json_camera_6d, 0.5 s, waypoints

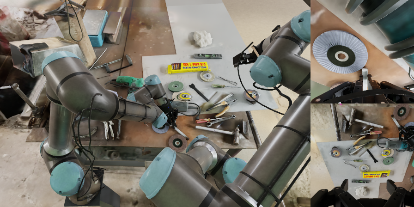R 366 -156 740, 0 9 100, -100 1 0, 87. L 106 128 1055, 40 79 45, 72 -58 38, 13. Camera 969, -1 -55 -83
{"right": {"position": [0.366, -0.156, 0.740], "rotation": [0.014, 0.996, -0.087, -1.000, 0.014, -0.002], "gripper": 0.087}, "left": {"position": [0.106, 0.128, 1.055], "rotation": [-0.563, -0.176, 0.807, 0.721, -0.582, 0.377], "gripper": 0.013}}

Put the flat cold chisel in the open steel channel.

{"right": {"position": [0.366, -0.156, 0.740], "rotation": [0.014, 0.996, -0.087, -1.000, 0.014, -0.002], "gripper": 0.087}, "left": {"position": [0.105, 0.079, 0.982], "rotation": [-0.564, -0.175, 0.807, 0.720, -0.583, 0.377], "gripper": 0.000}}
